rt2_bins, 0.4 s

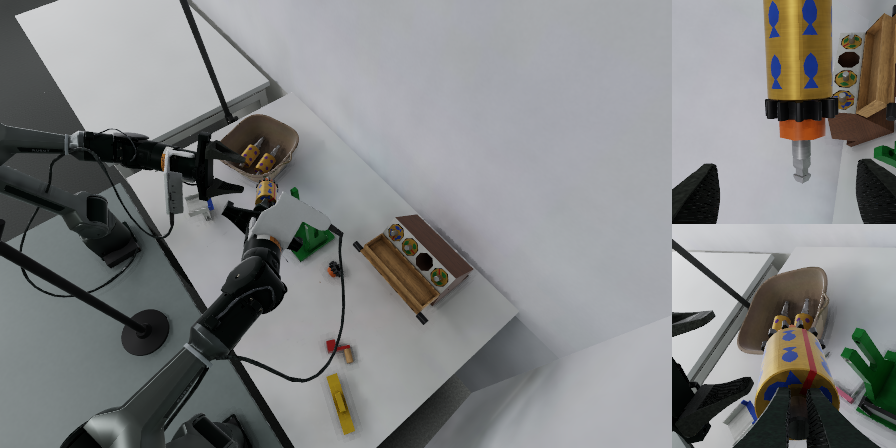R 307 -55 317, 45 77 -45, 52 -63 -57, 12. L 310 70 287, 68 -72 -11, -42 -26 -87, 66. Camera 187 -437 902, 30 41 -86, 80 -60 -1

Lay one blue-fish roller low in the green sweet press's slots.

0 136 111 147 86 61 135 255 148 117 145 73 189 153 76
